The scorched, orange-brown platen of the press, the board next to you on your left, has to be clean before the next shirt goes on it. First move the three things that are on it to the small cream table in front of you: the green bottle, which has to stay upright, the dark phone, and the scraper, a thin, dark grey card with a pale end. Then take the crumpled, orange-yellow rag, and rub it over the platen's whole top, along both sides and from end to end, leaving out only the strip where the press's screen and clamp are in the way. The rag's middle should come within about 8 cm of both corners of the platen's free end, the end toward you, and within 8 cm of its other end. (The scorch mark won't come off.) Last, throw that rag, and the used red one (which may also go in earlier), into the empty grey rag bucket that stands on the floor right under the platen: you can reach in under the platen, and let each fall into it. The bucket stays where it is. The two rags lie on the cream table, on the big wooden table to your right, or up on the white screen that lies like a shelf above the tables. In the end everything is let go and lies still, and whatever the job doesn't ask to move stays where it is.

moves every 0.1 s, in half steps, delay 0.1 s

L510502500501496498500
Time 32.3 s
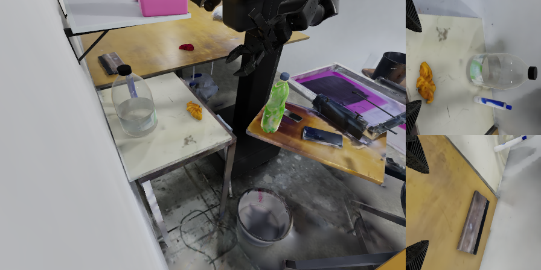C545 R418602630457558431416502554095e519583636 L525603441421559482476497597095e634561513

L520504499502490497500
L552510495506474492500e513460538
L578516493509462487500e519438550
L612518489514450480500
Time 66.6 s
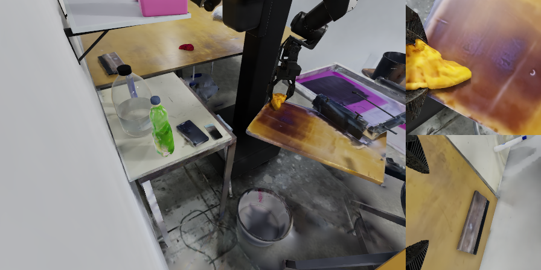C545 R418602630457558431416502554094e519583636 L596654464499599487401501510064e610519431

L447500439497504501500
L436498410
L428496385495506504500
L427496380495508504500
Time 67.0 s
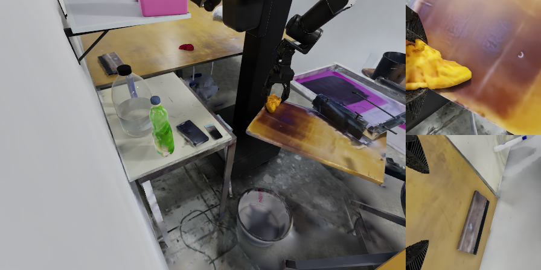C545 R418602630457558431416502554094e519583636 L589655453500599488401502512064e609515431

L463496380495508504500e485460497
L496496383495508504500e482462498
L555498399496508499500
L581498410496510499500
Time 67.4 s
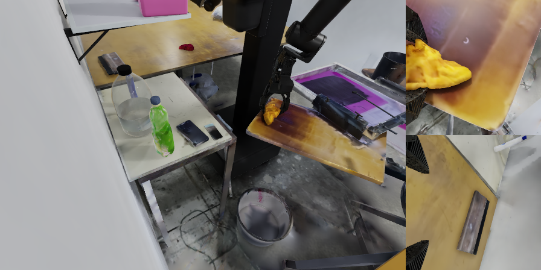C545 R418602630457558431416502554094e519583636 L585654430496599486402498519064e607507431

L603498418495510497500
L603498418495508497500
L604498419497508498500
L603498418497510498500
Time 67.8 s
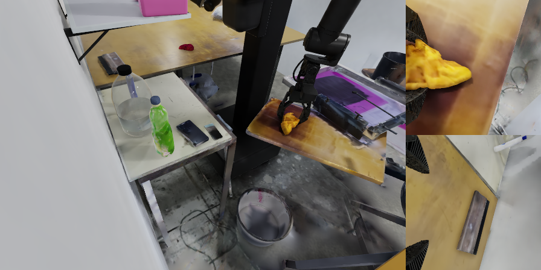C545 R418602630457558431416502554094e519583636 L604654414495599485403499525064e607504431

L602498422497510498500
L597500426497508498500
L579500442498506496500e494524491
L556498458499506497500e493520493
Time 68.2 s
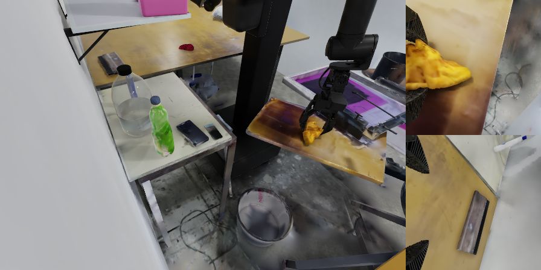C545 R418602630457558431416502554094e519583636 L620654401494598483405499531064e607507431

L525500481
L511500491
hold
hold
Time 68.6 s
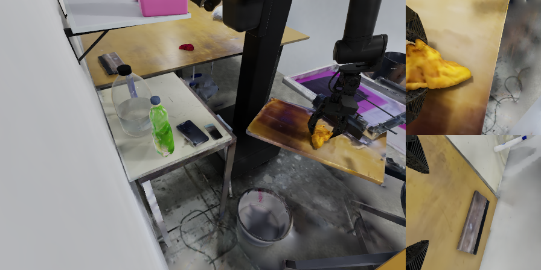C545 R418602630457558431416502554094e519583636 L625654397495599484405500533064e606509430

hold
L479496488
L463494477
L427484447498504499500
L404478431498506496500
L376472412497508498500
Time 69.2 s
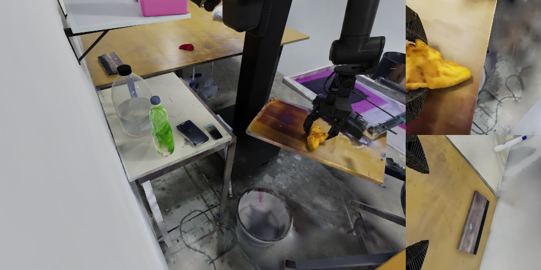C545 R418602630457558431416502554094e519583636 L617653393497599485406502534064e605508429

L370472410498508499500
L367476408497508501500
L368482409497508501500
L388514426499508497500
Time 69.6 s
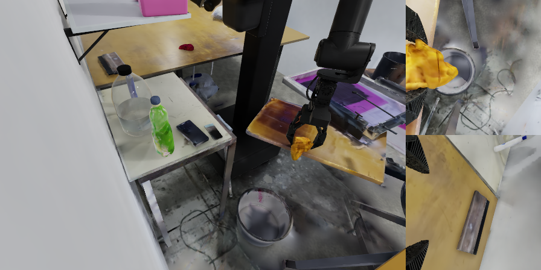C545 R418602630457558431416502554094e519583636 L594648377500599486408505539064e603512428

L408544437501508498500
L444588471504506498500
L465610488507504497500
L495594528517502492500e438626516
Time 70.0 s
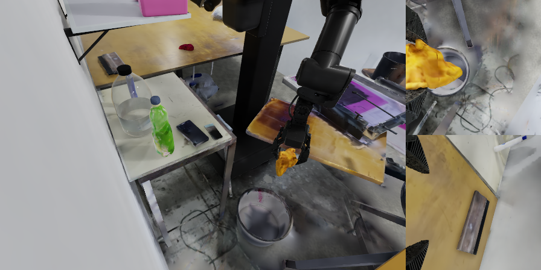C545 R418602630457558431416502554094e519583636 L583661368505599488412510547064e599536427

L499564550522498493500e437582510
L513528545519498494500
L515510545517498492500
L511498520508500496500
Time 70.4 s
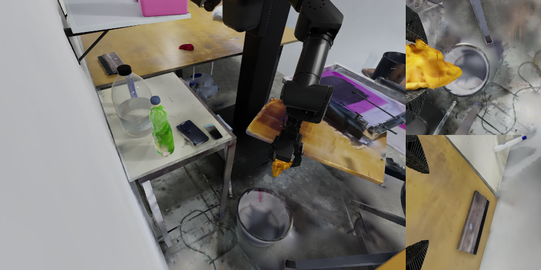C545 R418602630457558431416502554094e519583636 L586672379512599504413509549064e589553429

L501498506
hold
hold
L498500496
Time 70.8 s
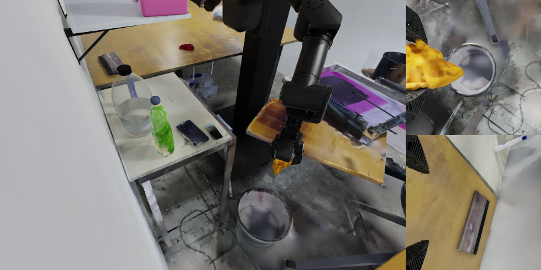C545 R418602630457558431416502554094e519583636 L587672380513599505413509549064e588553429

L498500496
hold
hold
hold
L500500500500500500530
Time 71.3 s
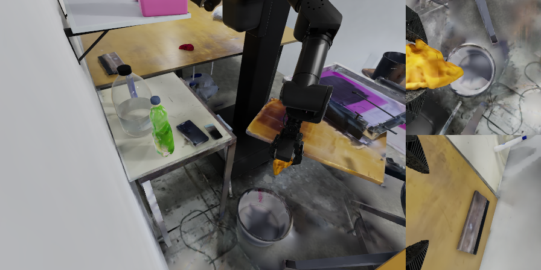C545 R418602630457558431416502554094e519583636 L587672379513599505413509549064e588553429

L500498500500500500530
R500498500e516482526 L500498500500500500525
Re523476533 L500498500500500500511
R516524499511492495500 L497480493497500501500
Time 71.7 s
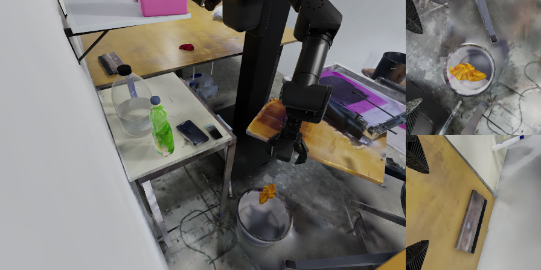C545 R417601630456557430416501554094e520581638 L586672380512599505413509549093e589552429

R518538491518488495500 L494464488496500502500
R536562483531476497500e539462542 L489428478491500506500
R552580477541464497500e548450550 L483402476487500508500
R580592482545454495500 L477398484487502505500
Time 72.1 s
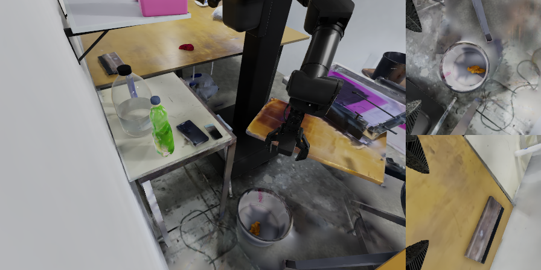C545 R424613628468573439408493539094e526576643 L581659375506600498412506547095e596541428

R590588486546448497500 L471412507492502502500
R597580494542444499500 L458454544499502497500
R600572496536442501500e543436544 L451484564505500493500
R599562500533442501500e540432544 L424504593509498497500
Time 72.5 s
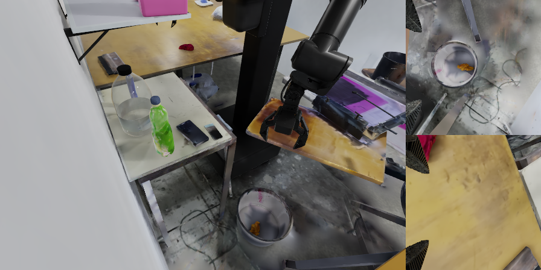C545 R439627627486588455401486503094e533569649 L573647379506600495411508546095e600524426

R604558501534440499500 L405502595506496499500
R597548496530440502500 L397502604506492502500
R594542494527438504500 L400500606506490502500
R587536494525438505500 L403500606504488501500
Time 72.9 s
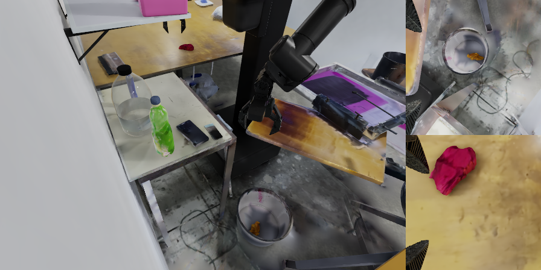C545 R457638630499598478410489457094e540559654 L556648397508600499409507541095e600525426

R582534491524438507500 L397498607505486503500
R571528485520440509500 L395496610504482505500
R564524481516442509500 L396494608504478505500
R551538479509454504500 L395494610507474505500e503612531
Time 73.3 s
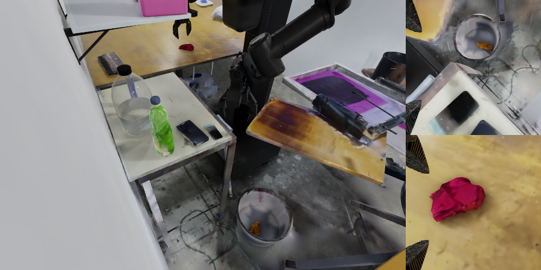C545 R470645632495600502443499418094e545553656 L534647420507600501404507526095e600537429

R542556478503468502500 L395494607508470506500e493630542
R529560476496484499500 L395496610509464508500
R521556476492496497500 L396494608510464507500
R514534480492500497500 L399492605512466508500
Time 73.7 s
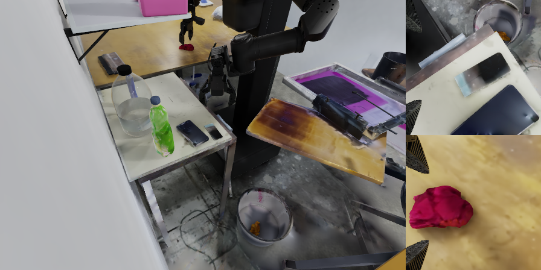C545 R474656632492599507456503410094e546553656 L515647440504600507400504502095e596558436

R513512477491500496500 L404492594510466507500
R511502481491500496500 L430494571508474506500e448540515
R511502481492500497500 L448494554508482506500e460514499
R512502482492500497500 L476496520502492501500
